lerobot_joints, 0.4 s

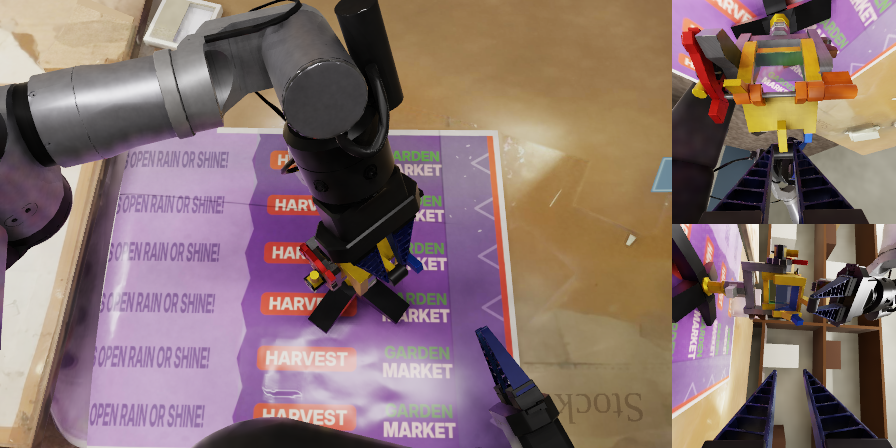R joints -27 -71 98 -110 110 71 -38, 289 -156 193, 75 66 6, -12 5 99, 32. L joints -91 43 -70 -82 117 78 -19, 335 -31 241, -27 -36 -90, 78 -62 2, 24. Camera 153 -4 862, 34 7 -94, 21 -98 0
{"right_j1.pos": -27.3, "right_j2.pos": -71.2, "right_j3.pos": 97.7, "right_j4.pos": -110.5, "right_j5.pos": 110.4, "right_j6.pos": 71.1, "right_j7.pos": -37.9, "right_grip.pos": 31, "left_j1.pos": -91.3, "left_j2.pos": 43.1, "left_j3.pos": -69.8, "left_j4.pos": -82.4, "left_j5.pos": 116.6, "left_j6.pos": 77.5, "left_j7.pos": -19.1, "left_grip.pos": 23}

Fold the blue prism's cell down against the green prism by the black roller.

{"right_j1.pos": -27.3, "right_j2.pos": -71.2, "right_j3.pos": 97.7, "right_j4.pos": -110.5, "right_j5.pos": 110.4, "right_j6.pos": 71.1, "right_j7.pos": -37.9, "right_grip.pos": 32, "left_j1.pos": -89.4, "left_j2.pos": 41.8, "left_j3.pos": -71.0, "left_j4.pos": -82.3, "left_j5.pos": 115.2, "left_j6.pos": 75.6, "left_j7.pos": -18.4, "left_grip.pos": 0}
